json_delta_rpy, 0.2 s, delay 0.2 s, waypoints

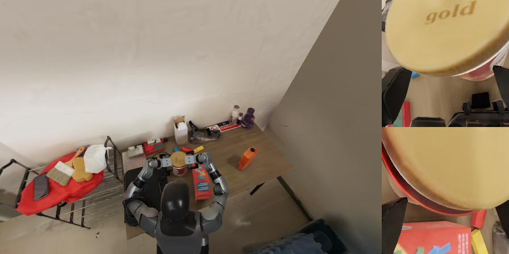R 373 -21 162, 24 65 -72, 89 14 43, 82. L 354 88 163, 42 -64 -65, -89 -14 -44, 82. Camera -127 -39 1082, 66 0 -75, 2 -100 1

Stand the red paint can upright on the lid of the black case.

{"right": {"position": {"x": -11.5, "y": 23.6, "z": 24.2}, "rotation": {"roll": 3.1, "pitch": -1.4, "yaw": 4.6}}, "left": {"position": {"x": -8.1, "y": -22.3, "z": 26.4}, "rotation": {"roll": -2.9, "pitch": -2.3, "yaw": -4.4}}}
